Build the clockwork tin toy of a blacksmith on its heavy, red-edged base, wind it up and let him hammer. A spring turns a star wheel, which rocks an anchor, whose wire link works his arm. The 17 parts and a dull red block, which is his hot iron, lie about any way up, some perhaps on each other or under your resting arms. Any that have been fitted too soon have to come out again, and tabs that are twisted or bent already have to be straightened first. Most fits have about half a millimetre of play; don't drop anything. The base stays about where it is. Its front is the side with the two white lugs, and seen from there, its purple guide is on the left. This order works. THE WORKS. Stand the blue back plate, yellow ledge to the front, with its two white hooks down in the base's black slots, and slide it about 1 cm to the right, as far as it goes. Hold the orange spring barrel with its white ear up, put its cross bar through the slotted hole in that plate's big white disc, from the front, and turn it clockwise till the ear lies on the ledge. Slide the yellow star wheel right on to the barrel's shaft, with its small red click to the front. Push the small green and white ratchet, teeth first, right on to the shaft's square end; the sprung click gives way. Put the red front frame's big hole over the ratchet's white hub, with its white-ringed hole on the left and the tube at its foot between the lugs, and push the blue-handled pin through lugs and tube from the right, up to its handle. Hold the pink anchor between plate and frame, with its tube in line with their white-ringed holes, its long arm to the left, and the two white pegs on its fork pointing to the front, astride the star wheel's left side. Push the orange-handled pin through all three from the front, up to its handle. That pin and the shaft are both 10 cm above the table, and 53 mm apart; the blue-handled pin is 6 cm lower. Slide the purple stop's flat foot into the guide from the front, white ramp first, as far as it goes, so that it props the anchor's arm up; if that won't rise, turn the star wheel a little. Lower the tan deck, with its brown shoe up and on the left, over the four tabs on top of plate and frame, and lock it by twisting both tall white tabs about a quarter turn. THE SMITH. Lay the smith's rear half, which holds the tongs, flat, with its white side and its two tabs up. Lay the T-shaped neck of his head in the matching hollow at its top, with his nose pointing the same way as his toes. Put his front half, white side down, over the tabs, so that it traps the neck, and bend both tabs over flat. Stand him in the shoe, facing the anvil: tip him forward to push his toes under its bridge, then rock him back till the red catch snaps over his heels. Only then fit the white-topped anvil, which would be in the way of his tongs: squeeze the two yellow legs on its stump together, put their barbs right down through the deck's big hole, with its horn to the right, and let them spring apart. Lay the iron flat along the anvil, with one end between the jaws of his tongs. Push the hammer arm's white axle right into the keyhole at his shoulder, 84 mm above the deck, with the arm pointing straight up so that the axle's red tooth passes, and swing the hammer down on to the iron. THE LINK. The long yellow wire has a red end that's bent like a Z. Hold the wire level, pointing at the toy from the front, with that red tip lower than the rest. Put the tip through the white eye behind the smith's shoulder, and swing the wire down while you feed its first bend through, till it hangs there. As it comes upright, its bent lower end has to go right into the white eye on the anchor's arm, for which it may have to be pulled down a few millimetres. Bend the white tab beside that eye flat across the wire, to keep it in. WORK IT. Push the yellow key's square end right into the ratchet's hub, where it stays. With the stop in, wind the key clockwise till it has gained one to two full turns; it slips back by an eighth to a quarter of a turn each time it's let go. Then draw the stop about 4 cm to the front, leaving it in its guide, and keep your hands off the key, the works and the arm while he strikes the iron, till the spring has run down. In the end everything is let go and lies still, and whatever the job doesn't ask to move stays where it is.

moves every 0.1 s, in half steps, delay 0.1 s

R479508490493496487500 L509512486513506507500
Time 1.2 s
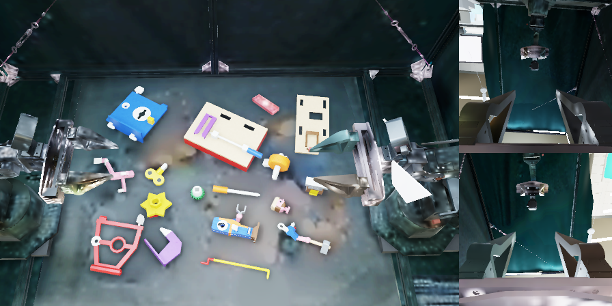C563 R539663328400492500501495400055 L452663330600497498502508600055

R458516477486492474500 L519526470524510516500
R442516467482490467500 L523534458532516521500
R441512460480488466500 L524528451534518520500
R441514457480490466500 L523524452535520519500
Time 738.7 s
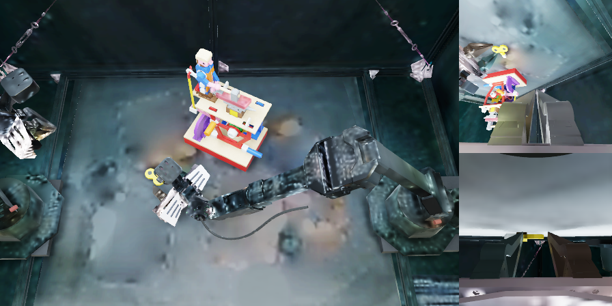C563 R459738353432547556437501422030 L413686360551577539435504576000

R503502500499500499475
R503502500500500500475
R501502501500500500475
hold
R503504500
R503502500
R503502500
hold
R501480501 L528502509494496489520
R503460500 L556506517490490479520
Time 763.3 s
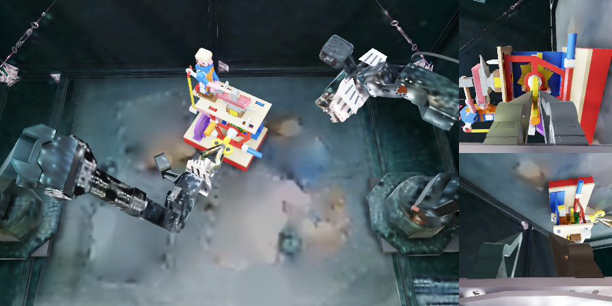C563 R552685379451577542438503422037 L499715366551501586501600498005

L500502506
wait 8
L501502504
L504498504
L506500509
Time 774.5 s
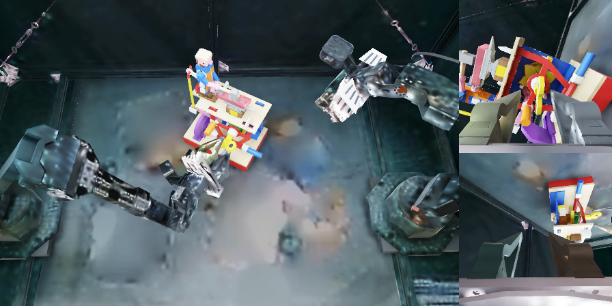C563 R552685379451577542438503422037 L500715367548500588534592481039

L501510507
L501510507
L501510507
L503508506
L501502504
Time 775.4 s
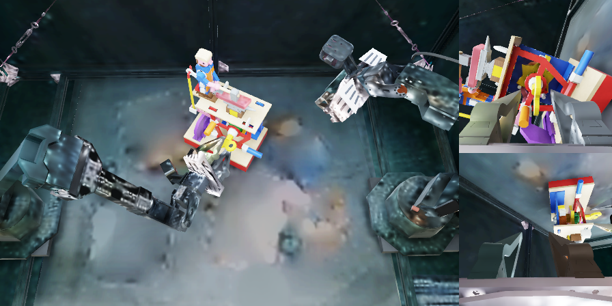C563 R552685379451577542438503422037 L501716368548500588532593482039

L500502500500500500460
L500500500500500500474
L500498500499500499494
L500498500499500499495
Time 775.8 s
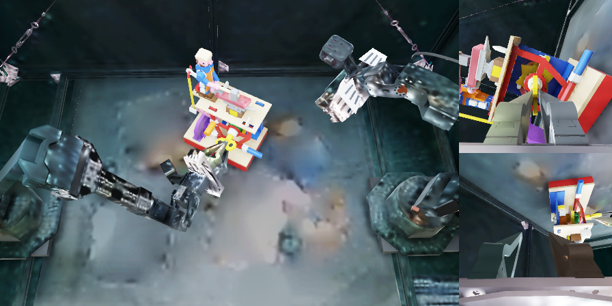C563 R552685379451577542438503422037 L501716368548500588532593482005

L500498500499500499495
L500498500499500499495
L500500500510500518495
L500498500520500537495
L500498500536500568495
L499500501547502591495
L500498500552502601495
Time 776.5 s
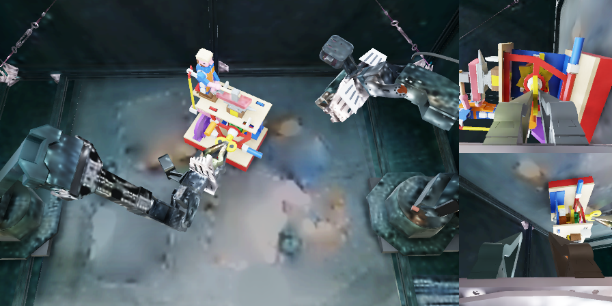C563 R552685379451577542438503422037 L501716368548501588502600498005

L500500500553502602495
L499500501553502602495
L500500500553500602495
L500500500554500604495
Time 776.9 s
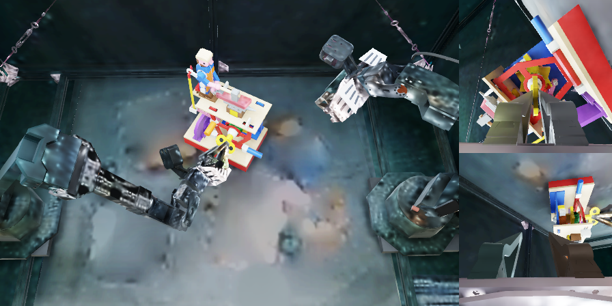C563 R552685379451577542438503422037 L501715368549502587448581527005

L499502501554500604495
L499504499554502604495
L497506500554502604495
L499504499554500604495
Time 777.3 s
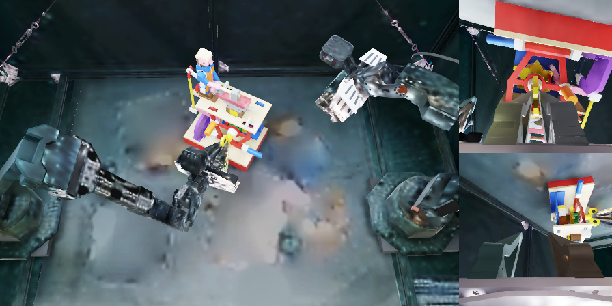C563 R552685379451577542438503422037 L502715367548503588413509548005

L499506501553500602495
L497506500553500602495
L497506500553500602495
L497506500553498602495
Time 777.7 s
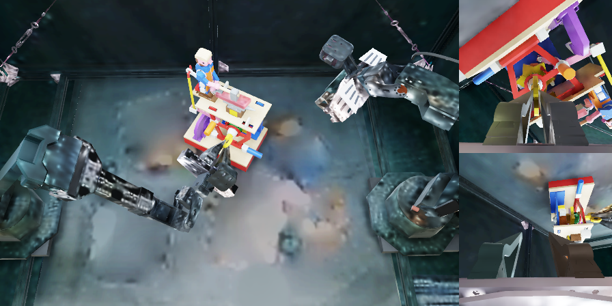C563 R552684379451577542438503422037 L503715367547504588432438539005

L496506501553498602495
L496506504553498602495
L494504503554498601495
L494504503543498581495
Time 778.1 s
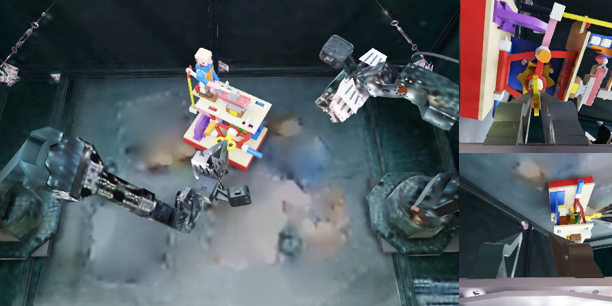C563 R552684379451577542438503422037 L503716367546503589489401509005

L494502503533498562495
L494502503518498533495
L494502503506498511495
L494502503
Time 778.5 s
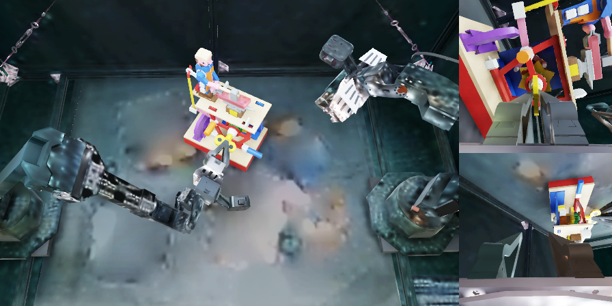C563 R552684379451577542438503422037 L503717367546503589524403491005

L494502503
L494502503
L494502503
L494502503
L496502501
L496502501
L494502503
L497500503
L497502503
hold
L496500504
L497502503500498500535
L497502503500498500535
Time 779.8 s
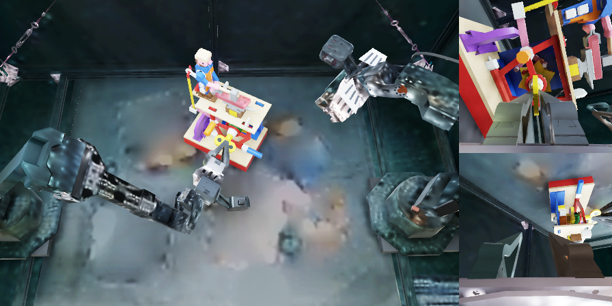C563 R552684379451577542438503422037 L502717367546503589524403491005

L503500500501502501526
L507500493501506501507
L507500490
L509498492
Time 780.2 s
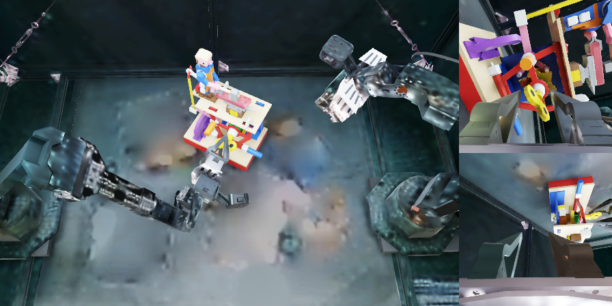C563 R552684379451577542438503422037 L501717368544503590525404491040

L506498494
L497498483
L490498473
L486498463
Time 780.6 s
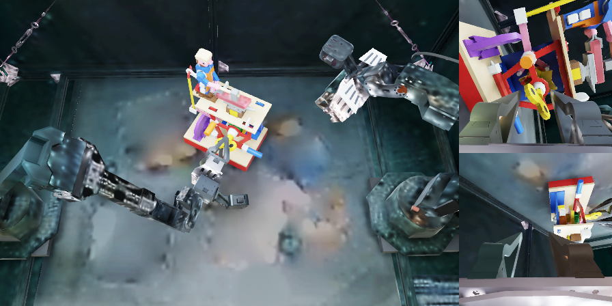C563 R552684379451577542438503422037 L501717368544503590526404491040

L483494460
L487492473
L494490486489500477500
L499486496479498456500
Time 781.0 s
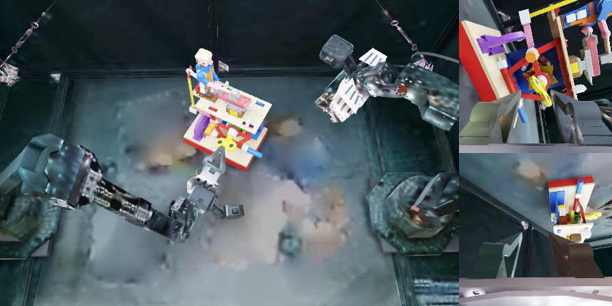C563 R552684379451577542438503422037 L499719362545503589525404491040

L499486496464498429500
L501486496454498408500
L501484496447498398500
L503482494447498395500
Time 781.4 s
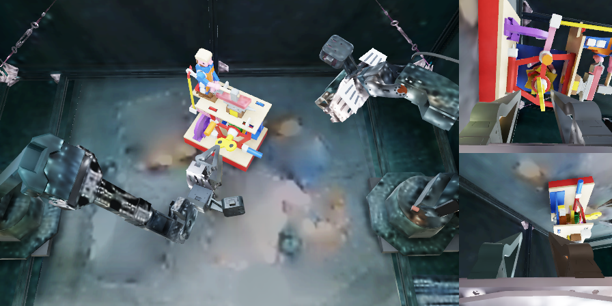C563 R552684379451577542438503422037 L499719362545504589479403515040

L503482494446500394500
L503484494446500394500
L501484496447500395500
L501484496447500398500
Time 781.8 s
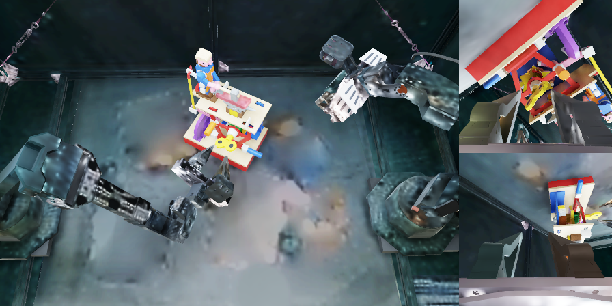C563 R552684379451577542438503422037 L499718362546505589425448542040

L500486497447500398500
L500486497447500398500
L500486497447500398500
L501486499447498398500
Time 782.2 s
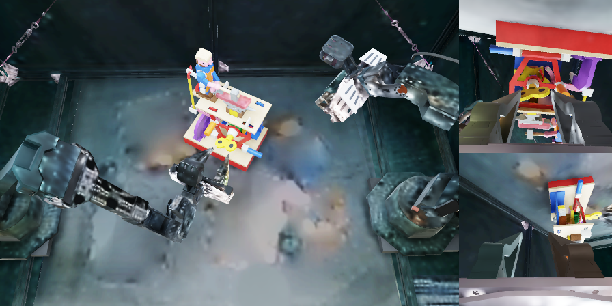C563 R552684379451577542438503422037 L499717362548504588414521546040

L500488500448498399500
L500488500448498399500
L499488501448498399500
L497490500448498399500
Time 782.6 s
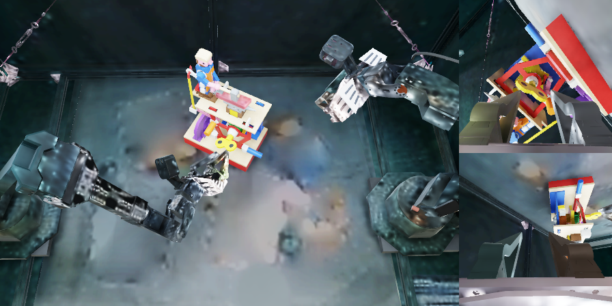C563 R552684379451577542438503422037 L499717362548503587450583525040

L497490500448500399500
L497490500450500401500
L499492501460498422500
L499494501469498440500
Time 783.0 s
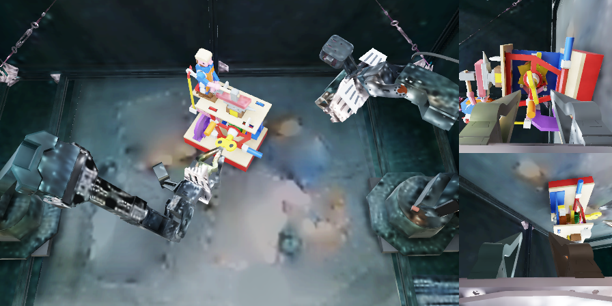C563 R552684379451577542438503422037 L498716362548501587513599492040

L504496510483498469500
L508496517494500489500
L511496523
L508496520
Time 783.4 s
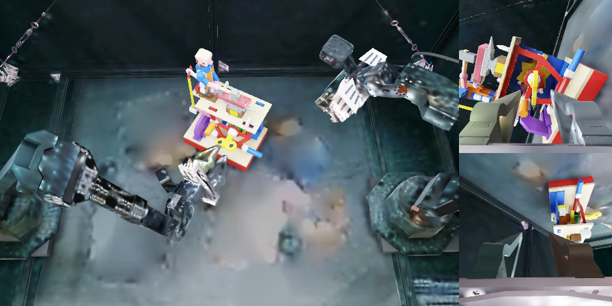C563 R552684379451577542438503422037 L498716363548501588532593481040

L508498514
L511498514
L511498517
L511498520
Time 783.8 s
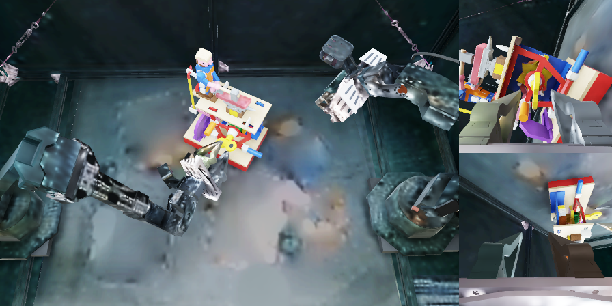C563 R552684379451577542438503422037 L500716366548501587532593481040

L510498516
L507498510
L506500506
L504498504
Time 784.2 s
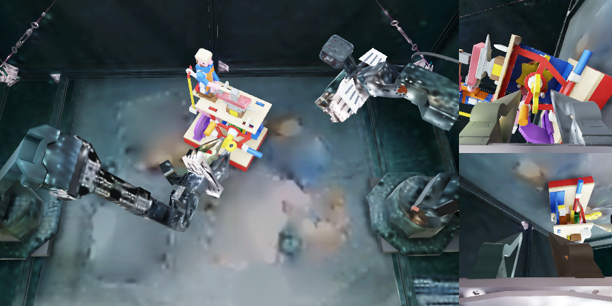C563 R552684379451577542438503422037 L500716368548501588533593481040

L503498503
L503498503
L501498504
hold
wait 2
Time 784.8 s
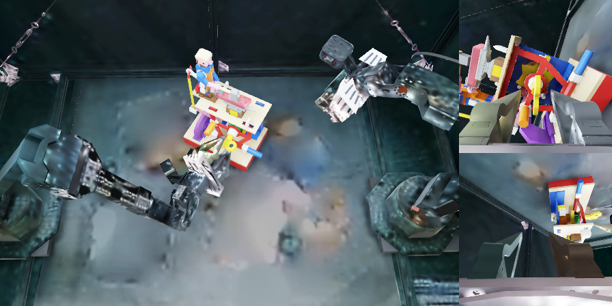C563 R552684379451577542438503422037 L501716368548501588532593482040

hold
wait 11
L500502500500500500460
L500500500500500500460
L500500500500500500474
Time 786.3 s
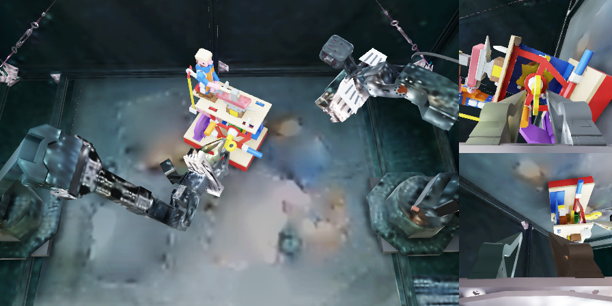C563 R552684379451577542438503422037 L501716368548501588532593482016

L500502500500500500494
L500500500500500500495
L500500500500500500495
hold
L500500500510500518495
L501500499521500538495
L500500500536500568495
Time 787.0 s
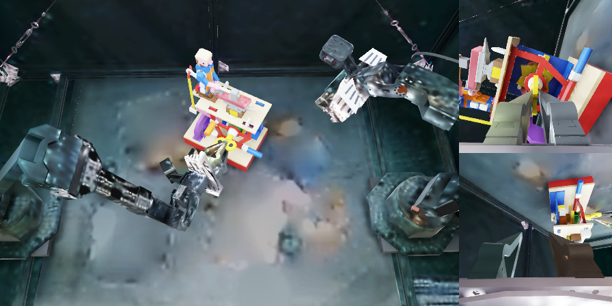C563 R552684379451577542438503422037 L501716368548501588525596485006

L501500499547502588495
L501500499553502599495
L500500500553500602495
L500500500553500602495
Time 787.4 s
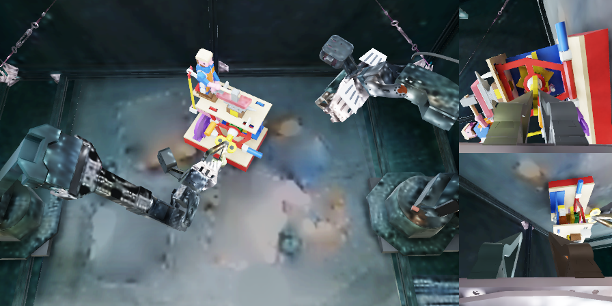C563 R552684379451577542438503422037 L501715368548501587470594516005

L499500499553500602495
L500500500552500601495
L499502499550500602495
L500502500552500604495
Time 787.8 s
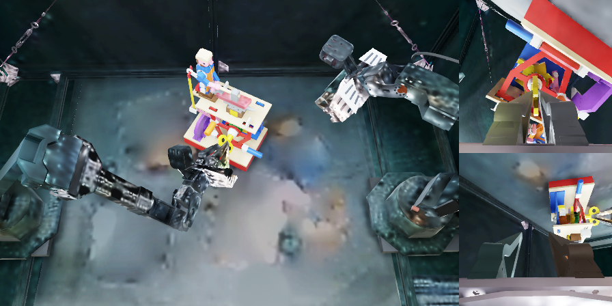C563 R552684379451577542438503422037 L502715368548502588421545542005

L499502499552500604495
L497506500550500602495
L497504500550500602495
L497506500550500602495
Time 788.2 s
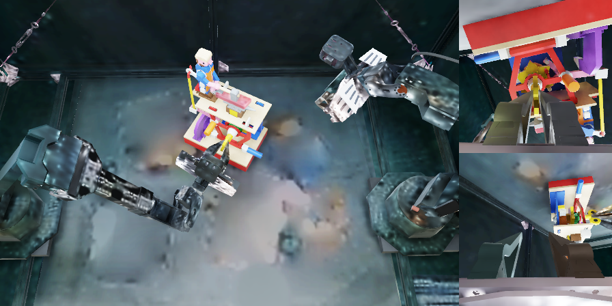C563 R552684379451577542438503422037 L503715367548503588416471546005

L496506501552500601495
L497506500552498601495
L496506501553498602495
L494506503552498601495
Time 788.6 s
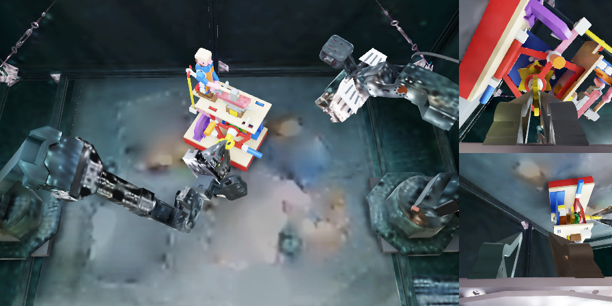C563 R552684379451577542438503422037 L503716367547503588458413525005

L494504503553498599495
L494504503542498580495
L494502503532498561495
L494502503517498531495
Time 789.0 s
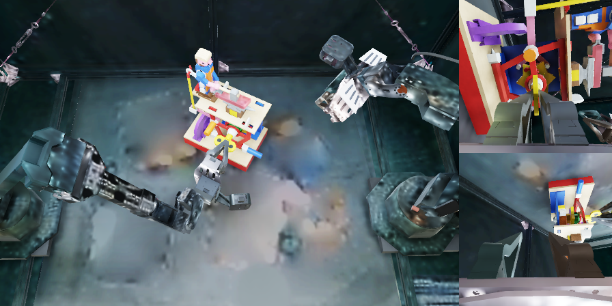C563 R552684379451577542438503422037 L503717367546502589515401495005

L494502503506496511495
L494500503
L494500503
L494500503
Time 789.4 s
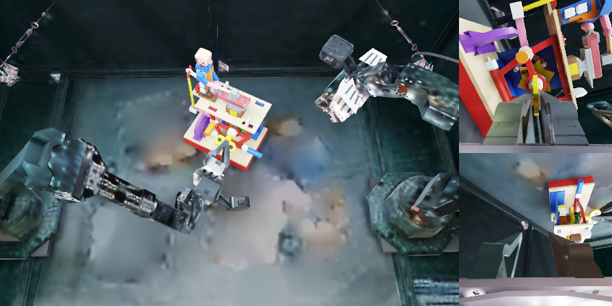C563 R552684379451577542438503422037 L503717367546502589525404489005

L494500503
L494500503
L494500503
L496500504
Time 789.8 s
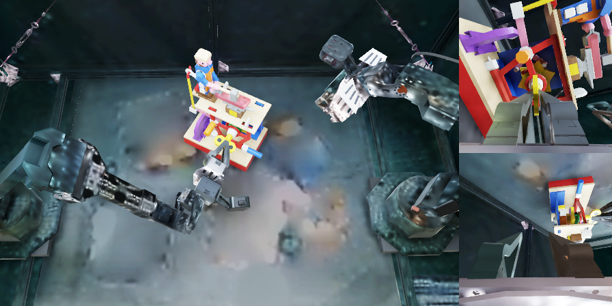C563 R552684379451577542438503422037 L503717367546502589525404490005

L496500504
L496500504
L496500504
L496500504
L496500504
L496500504499498499535
L496500504499498499535
L500498500500502500526
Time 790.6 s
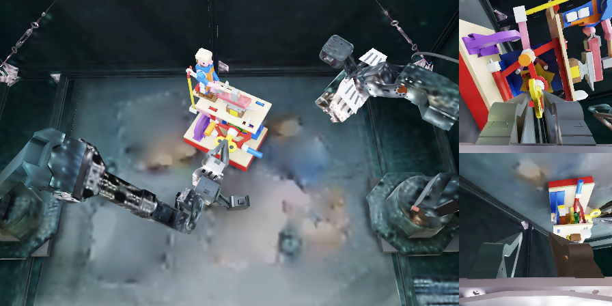C563 R552684379451577542438503422037 L501717368544503590525404491023

L506498494500504500507
L506498494
L506498494
L504498496
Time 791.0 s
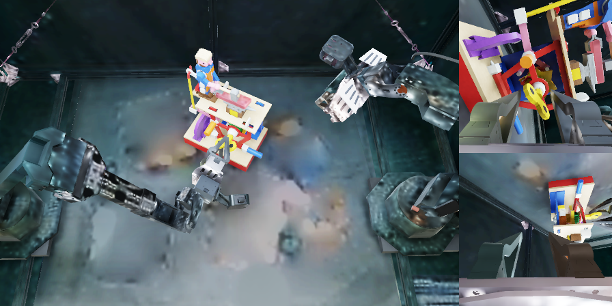C563 R552684379451577542438503422037 L501717368544503590525404491040

L497500486
L492498480
L490496476
L494494480
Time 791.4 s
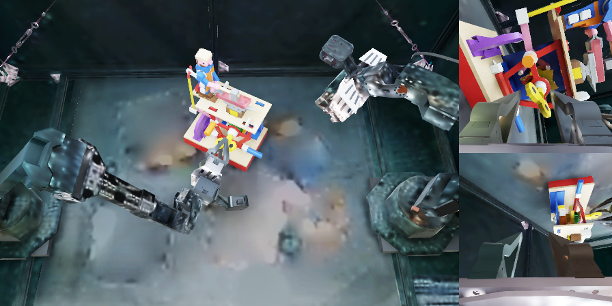C563 R552684379451577542438503422037 L501718367544503590526404491040

L494490483
L494490483
L493490479
L495490477
